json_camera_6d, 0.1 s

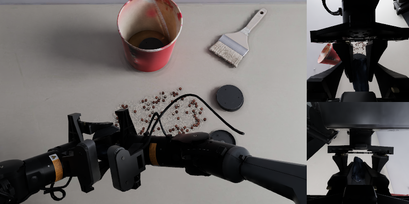R -111 98 702, -86 4 50, -15 -97 -18, 26. L -96 88 721, 72 -22 66, 13 97 19, 73. Camera 850, -1 -40 -92
{"right": {"position": [-0.111, 0.098, 0.702], "rotation": [-0.483, 0.226, -0.846, -0.145, -0.973, -0.177], "gripper": 0.026}, "left": {"position": [-0.096, 0.088, 0.721], "rotation": [0.684, 0.052, -0.727, 0.128, 0.974, 0.190], "gripper": 0.073}}

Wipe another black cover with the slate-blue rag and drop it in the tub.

{"right": {"position": [-0.074, 0.088, 0.702], "rotation": [-0.491, 0.228, -0.841, -0.134, -0.973, -0.185], "gripper": 0.000}, "left": {"position": [-0.097, 0.088, 0.722], "rotation": [0.684, 0.053, -0.728, 0.125, 0.974, 0.188], "gripper": 0.033}}
